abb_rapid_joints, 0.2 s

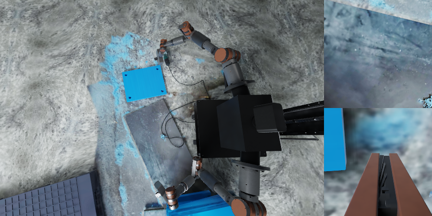R joints -62 29 28 -44 81 40 -17, 458 -793 93, 16 -20 -97, 18 -96 23, 0. L joints -115 -107 75 -120 23 121 -24, 467 440 360, 29 -1 -96, 58 -80 19, 72. Camera 444 62 1497, -1 -21 -98, -100 3 0
T_ROB_R: MoveAbsJ [-61.5,28.9,27.7,-43.7,81.1,40.5,-17.0], vmax, fine, tool0;
T_ROB_R: g_MoveTo 0.0;
T_ROB_L: MoveAbsJ [-114.7,-106.6,75.1,-119.7,22.5,120.7,-24.4], vmax, fine, tool0;
T_ROB_L: g_MoveTo 72.0;

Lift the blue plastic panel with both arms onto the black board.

T_ROB_R: MoveAbsJ [-61.9,31.4,29.0,-39.7,82.5,40.4,-20.5], vmax, fine, tool0;
T_ROB_L: g_MoveTo 71.2;
